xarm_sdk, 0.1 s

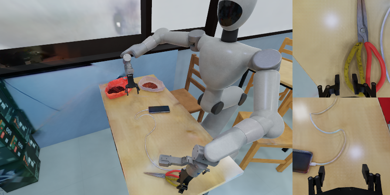R 444 -347 158, 21 67 -71, 95 -30 0, 70. L 547 280 35, 19 -18 -96, -69 -72 0, 24. Camera 872 494 799, -44 -68 -59, -84 54 0
right.set_servo_cartesian([444.1, -347.0, 158.2, 179.8, -44.8, 72.8])
right.set_gripper_position(839)
left.set_servo_cartesian([546.8, 280.3, 35.0, 180.0, -15.2, -43.8])
left.set_gripper_position(285)

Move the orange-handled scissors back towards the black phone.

right.set_servo_cartesian([444.2, -346.8, 158.1, 179.7, -44.8, 72.8])
right.set_gripper_position(846)
left.set_servo_cartesian([547.2, 278.7, 30.9, 179.9, -15.2, -43.9])
left.set_gripper_position(273)
